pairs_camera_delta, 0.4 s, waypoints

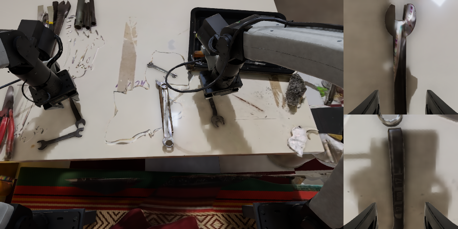R 127 -64 596, -3 34 94, 97 -20 10, 46. L -306 -40 580, 0 34 94, 86 -48 18, 45. Camera 557, 1 -39 -92

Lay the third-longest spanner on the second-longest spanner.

R: position x=+0 y=+15 z=+3 rotation rx=+0.1 ry=-0.1 rz=+0.0 grip=-1 | L: position x=+0 y=+0 z=+1 rotation rx=-0.3 ry=+0.1 rz=+0.2 grip=+1
